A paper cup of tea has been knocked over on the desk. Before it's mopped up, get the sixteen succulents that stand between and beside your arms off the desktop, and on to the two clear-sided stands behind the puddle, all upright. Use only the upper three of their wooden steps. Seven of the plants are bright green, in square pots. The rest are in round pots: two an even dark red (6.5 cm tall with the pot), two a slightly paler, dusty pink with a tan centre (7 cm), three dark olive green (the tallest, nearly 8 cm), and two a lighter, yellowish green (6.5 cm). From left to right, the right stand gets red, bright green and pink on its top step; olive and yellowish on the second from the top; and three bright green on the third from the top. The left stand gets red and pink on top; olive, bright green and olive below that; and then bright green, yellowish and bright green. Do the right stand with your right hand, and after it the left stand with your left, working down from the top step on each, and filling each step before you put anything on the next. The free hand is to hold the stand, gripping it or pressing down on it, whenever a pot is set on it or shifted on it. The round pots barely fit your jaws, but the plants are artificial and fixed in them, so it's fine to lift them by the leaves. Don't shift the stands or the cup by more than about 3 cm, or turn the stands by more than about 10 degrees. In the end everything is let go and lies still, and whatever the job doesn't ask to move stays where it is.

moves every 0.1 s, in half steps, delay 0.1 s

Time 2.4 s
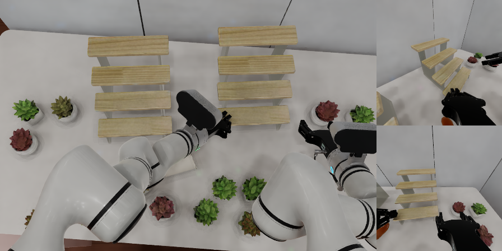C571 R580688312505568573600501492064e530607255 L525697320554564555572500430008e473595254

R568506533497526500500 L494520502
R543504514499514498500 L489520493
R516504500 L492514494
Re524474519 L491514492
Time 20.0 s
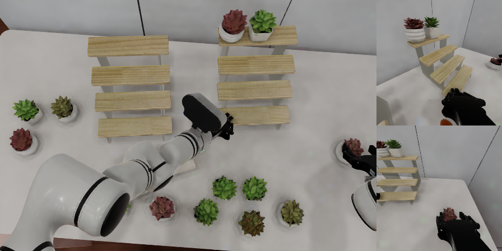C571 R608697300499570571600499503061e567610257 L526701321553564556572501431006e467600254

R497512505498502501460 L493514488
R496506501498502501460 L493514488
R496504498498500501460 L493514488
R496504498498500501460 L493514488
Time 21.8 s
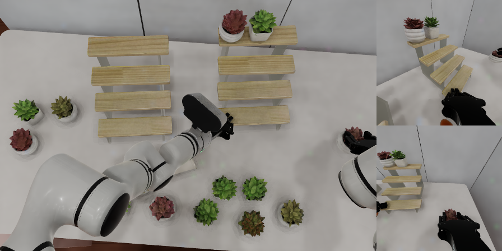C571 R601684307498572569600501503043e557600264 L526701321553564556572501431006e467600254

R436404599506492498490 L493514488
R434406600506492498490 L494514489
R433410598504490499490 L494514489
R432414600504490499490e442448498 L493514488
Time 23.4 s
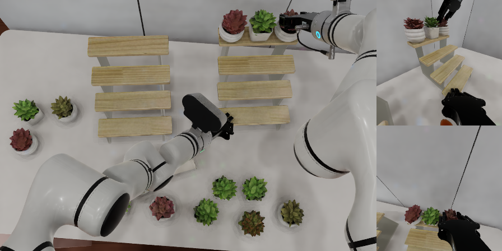C571 R558654366489571570599500516043e536579268 L526701321553564556572501431006e467600254

L493514488
L494514489
L494514489
L493514488
L493514488
L493514488
R499502498500500500518 L493514488
R499502498500500500518 L494514489
R500492490500500500516 L494514489
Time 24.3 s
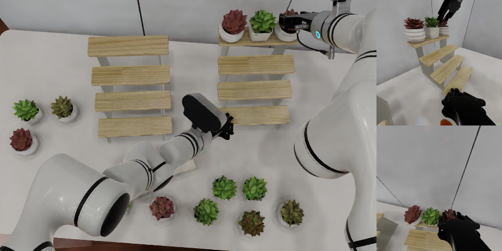C571 R558654366489571569599500516050e536578268 L526701321553564556572501431006e467600254

R503476482 L493514488
R502472458503498503500 L493514488
R502476436503494503500 L493514488
R508500408500480503505 L494514489
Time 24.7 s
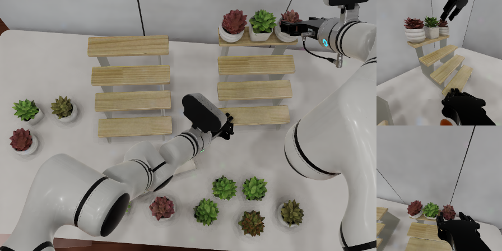C571 R561652356488571569598499518059e534577268 L526701321553564556572501431006e467600254

R507522388500466503505 L494514489
R518538377498458504500 L493514488
R522542379497450503500 L493514488
R528544382497446503500 L493514488
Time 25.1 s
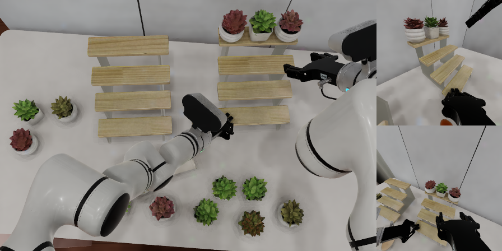C571 R561658334469573561588499547063e539580268 L526701321553564556572501431006e467600254

R526548383497444503500e606564494 L494514489
R527546388497444500500e600564483 L494514489
R521548387497442500500 L493514488
R523548386497440500500 L493514488
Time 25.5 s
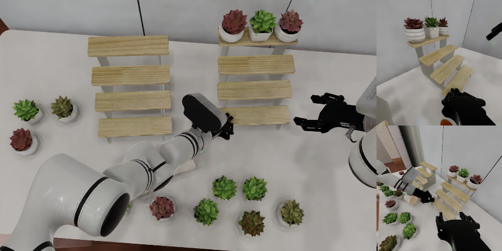C571 R565669307444574537554499584063e561593266 L526701321553564556572501431006e467600254

R526550386497442497500 L493514488
R526550380497444497500 L494514489
R523552376499444498500 L494514489
R523554376499452498500 L493514488
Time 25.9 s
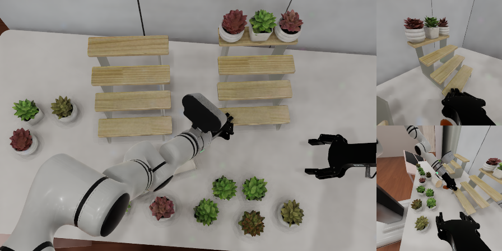C571 R569681282436576508512499599063e574601260 L526701321553564556572501431006e467600254

R521554377499458498500 L493514488
R513544402497472500500 L493514488
R508534424498486501500 L494514489
R502518462 L494514489
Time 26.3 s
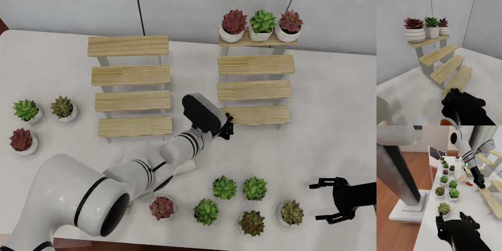C571 R572689263436577494490500600063e578607254 L526701321553564556572501431006e467600254

R501504489 L493514488
R498498504 L493514488
R499498506 L493514488
R499498506 L493514488
R499498506 L494514489
L494514489
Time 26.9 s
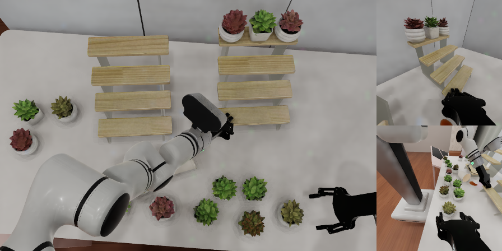C571 R573691259436577493489500599063e578609253 L526701321553564556572501431006e467600254

L493514488
L493514488
L493514488
R479516499 L494514489
R458532498 L494514489
R448540496 L493514488
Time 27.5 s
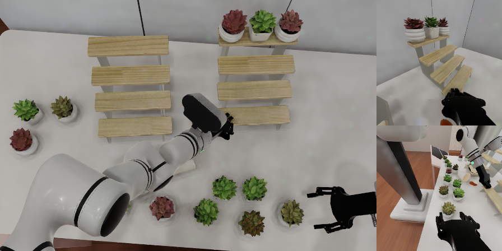C571 R570693260436577493489500599063e576610253 L526701321553564556572501431006e467600254

R452538495 L493514488
R465528495 L493514488
R475520495 L494514489
R489510499500500500460 L494514489
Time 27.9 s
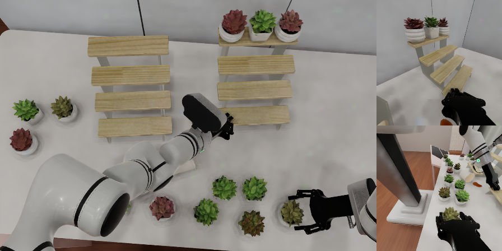C571 R562699259436577493489500599063e569614253 L526701321553564556572501431006e467600254

R494502499500500500460 L493514488
R498500501500502500460 L493514488
R499502498500502500460 L493514488
R499502498500500500460 L493514488
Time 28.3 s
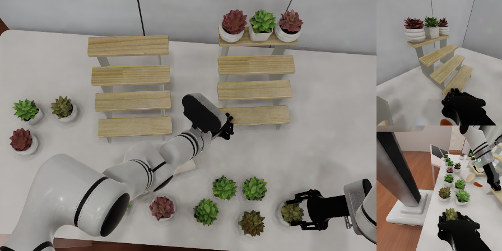C571 R562699259436577494489499599043e568614253 L526701321553564556572501431006e467600254

R499500498500500500460 L494514489
R497500500 L494514489
R499502498 L493514488
R499502498 L493514488
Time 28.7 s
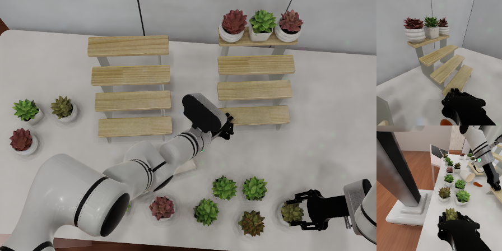C571 R561699259436577494489499599043e567614253 L526701321553564556572501431006e467600254

L493514488
L494514489
R499472506 L494514489
R497444513 L493514488
R492418553500514500490 L493514488
R490408588500528500490 L493514488
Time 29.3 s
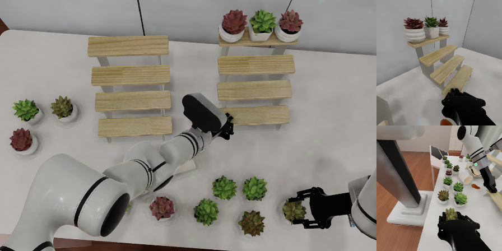C571 R561692261436577495492500600043e565611256 L526701321553564556572501431006e467600254

R487414617503544500490 L494514489
R487426627503556500490 L494514489
R487438627504560499490 L493514488
R489444625503562497490e443432534 L493514488
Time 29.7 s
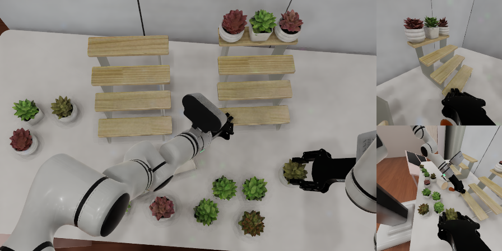C571 R558677284438576517528502596043e559601263 L526701321553564556572501431006e467600254

R486452619503562497490e432432527 L493514488
R489452620503560497490 L494514489
R484456626503560497490 L494514489
R481458632503560497490 L493514488
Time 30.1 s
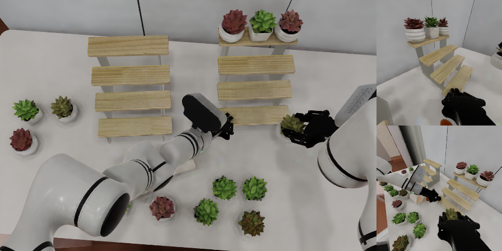C571 R556668308453577543570502572043e545589268 L526701321553564556572501431006e467600254

R477464637505554496490 L493514488
R478470641505546496490 L493514488
R477484627503526497490 L493514488
R482494608503512497490 L494514489
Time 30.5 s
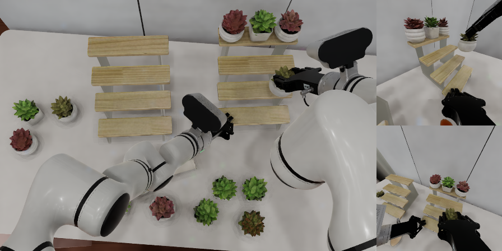C571 R553663336474577558592502539043e530581266 L526701321553564556572501431006e467600254

R495508573503506497490 L494514489
R504512549 L493514488
R506518526 L493514488
R507514515 L493514488
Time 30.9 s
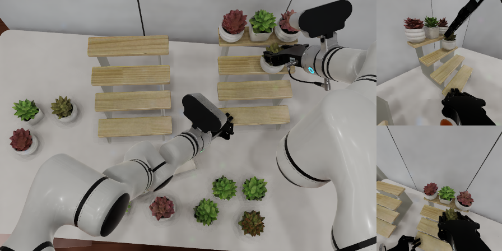C571 R550665350477576560593500536043e532582266 L526701321553564556572501431006e467600254

R508506506 L494514489
R505500503 L494514489
R504500502 L493514488
R506500501 L493514488
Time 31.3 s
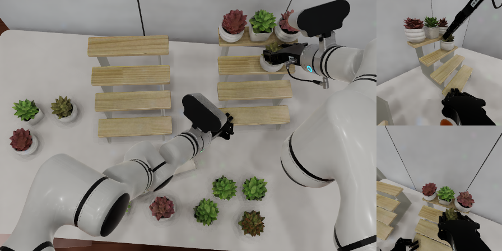C571 R550666351477576560593500536043e533583267 L526701321553564556572501431006e467600254

R504500499 L493514488
R504500499 L494514489
L494514489
L493514488
L493514488
L493514488
L494514489
L494514489
R500500500500500500520 L493514488
R500498500500500500520 L493514488
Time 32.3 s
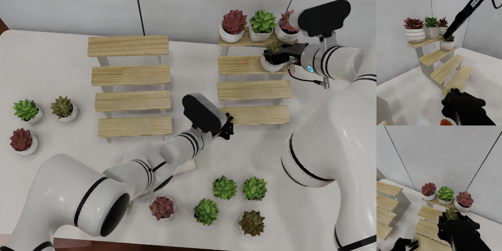C571 R551666351477576560593500536044e533583267 L526701321553564556572501431006e467600254

R504490492500500500517 L493514488
R503480485 L494514489
R506466469 L494514489
R510458456 L493514488
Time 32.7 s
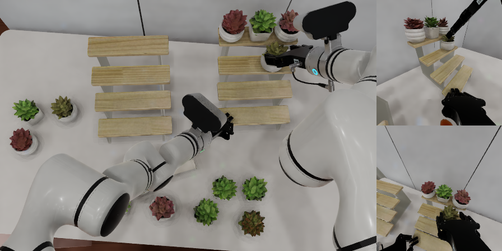C571 R553664347478577560593499536061e532582267 L526701321553564556572501431006e467600254

R514462450 L493514488
R514468450 L493514488
R506480472 L494514489
R497490497 L494514489
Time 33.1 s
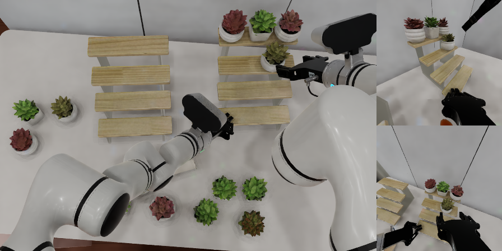C571 R557658336478577560594500535061e529578266 L526701321553564556572501431006e467600254

R494494505 L493514488
R494496505 L493514488
R495496504 L493514488
R495496504 L493514488
R494496502 L494514489
R496498501 L494514489
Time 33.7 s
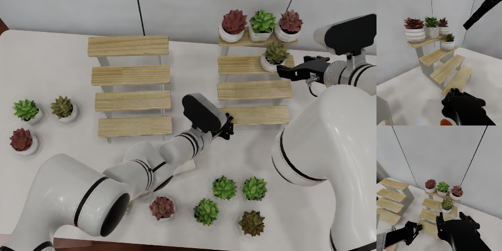C571 R557658337477577560593500536061e529578266 L526701321553564556572501431006e467600254

L493514488
L493514488
L493514488
Re509472505 L494514489
Re520444509 L494514489
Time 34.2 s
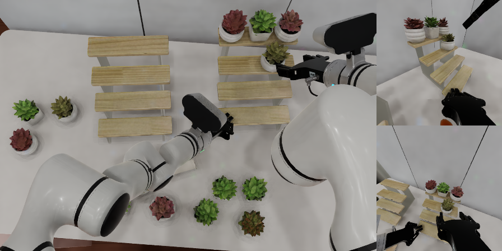C571 R556658337477577560593500536061e530576266 L526701321553564556572501431006e467600254

R509490508e530432509 L493514488
R504492505e538430508 L493514488
R500494503e545428505 L493514488
R497494503e554424503 L494514489
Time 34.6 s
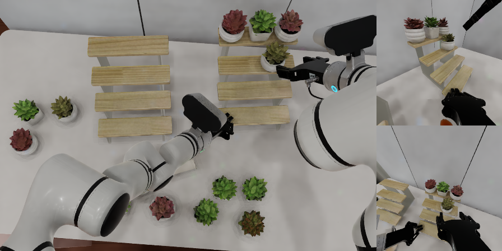C571 R557658337478577560594500535061e535566268 L526701321553564556572501431006e467600254

R493494504e544440500 L494514489
R490492503 L493514488
R482498500500494500500 L493514488
R486500499 L493514488
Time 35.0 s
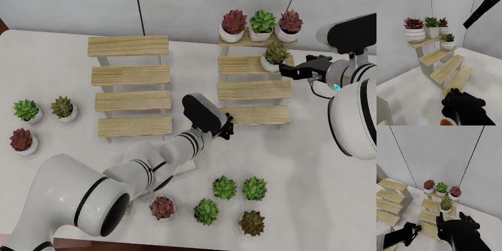C571 R558657337478577560594500535061e539560268 L526701321553564556572501431006e467600254

R494500502 L494514489
R493500501 L494514489
R494500499 L493514488
L493514488
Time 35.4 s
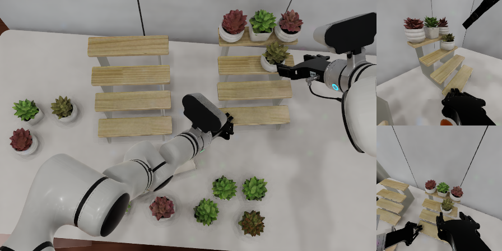C571 R557657337477576560593500536061e540558268 L526701321553564556572501431006e467600254

L493514488
L494514489
L494514489
L493514488
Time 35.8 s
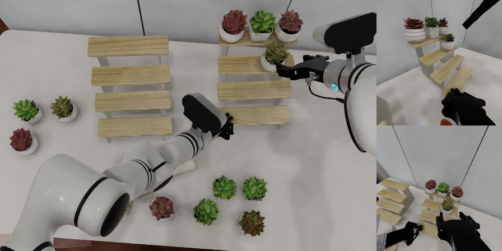C571 R556657337477577560593500536061e541558268 L526701321553564556572501431006e467600254

R498510478500498500500 L493514488
R495518455500494500500 L493514488
R491532422500486503500 L493514488
R488542399501478504500 L494514489
R491550381501470504500 L494514489
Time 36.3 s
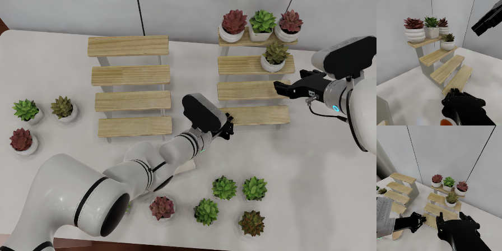C571 R555661326472576559589498545061e543560268 L526701321553564556572501431006e467600254

R490550377501464504500 L493514488
R493552374498460504500 L493514488
R490552374498456504500 L493514488
R489552375499454506500 L494514489
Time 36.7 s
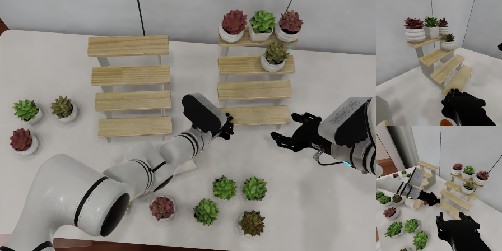C571 R552671301454574549572498570061e553572270 L526701321553564556572501431006e467600254

R489552372499452506500 L494514489
R489552370498454507500 L493514488
R488552371498458507500 L493514488
R487550374497464505500 L493514488
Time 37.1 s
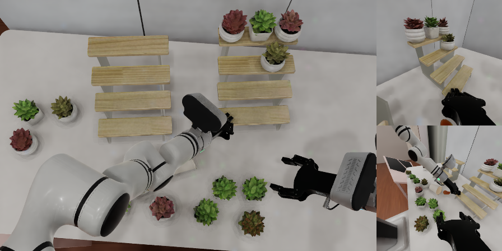C571 R550681276438572531542498591061e564587268 L526701321553564556572501431006e467600254

R487548374495470504500 L494514489
R489538398497482503500 L494514489
R490530421497492503500 L493514488
R493516459 L493514488
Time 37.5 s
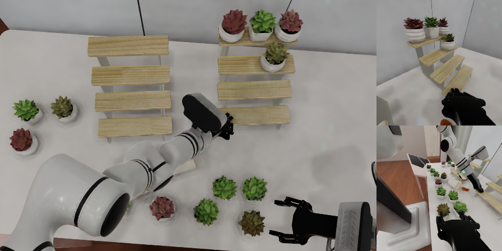C571 R548690254432571518524499597061e569599263 L526701321553564556572501431006e467600254

R496506485 L493514488
L493514488
L494514489
L494514489
L493514488
L493514488
L493514488
L494514489
R479516506 L494514489
R458532511 L493514488
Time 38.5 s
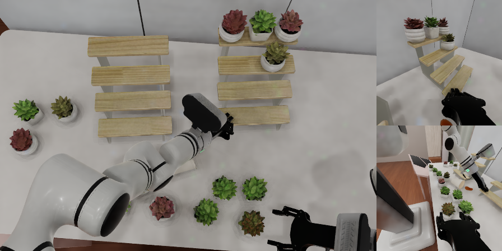C571 R546692251431571518525500597061e568602261 L526701321553564556572501431006e467600254

R454538509 L493514488
R459536507 L493514488
R471526506 L494514489
R480518504 L494514489
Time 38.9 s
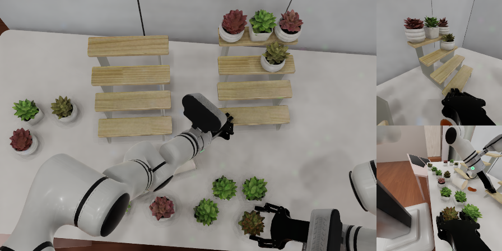C571 R538698253431570517524500597061e563604261 L526701321553564556572501431006e467600254

R491508502500498500460 L493514488
R497502500500498500460 L493514488
R502500499499500498460 L493514488
R502500499499500498460 L494514489
